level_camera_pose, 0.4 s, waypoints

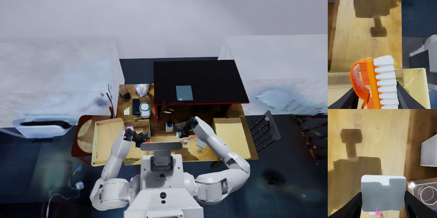R 152 1362 598, -42 90 -10, -14 5 99, 53. L -115 1299 492, 59 81 -4, 6 -9 -99, 44. Camera 1491, 1 85 53, 100 -1 0
R538840400458590490486505599053 L471825373559581496506491401044

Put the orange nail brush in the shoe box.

R521836402452586482467501594050 L455830366555583489505483402038
